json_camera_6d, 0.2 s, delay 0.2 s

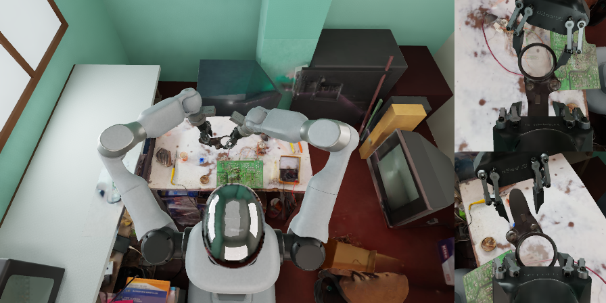R -2 -45 1283, -42 28 86, 40 -80 45, 72. L -80 -54 1279, 26 49 83, -6 87 -49, 56. Camera 1298, -1 -50 -87
{"right": {"position": [-0.002, -0.045, 1.283], "rotation": [-0.814, -0.534, -0.227, 0.396, -0.797, 0.455], "gripper": 0.072}, "left": {"position": [-0.080, -0.054, 1.279], "rotation": [0.964, -0.075, -0.254, -0.063, 0.867, -0.494], "gripper": 0.056}}

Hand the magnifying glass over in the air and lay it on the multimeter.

{"right": {"position": [-0.002, -0.045, 1.283], "rotation": [-0.816, -0.532, -0.225, 0.396, -0.798, 0.454], "gripper": 0.056}, "left": {"position": [-0.099, -0.075, 1.245], "rotation": [0.963, -0.077, -0.256, -0.062, 0.867, -0.495], "gripper": 0.056}}
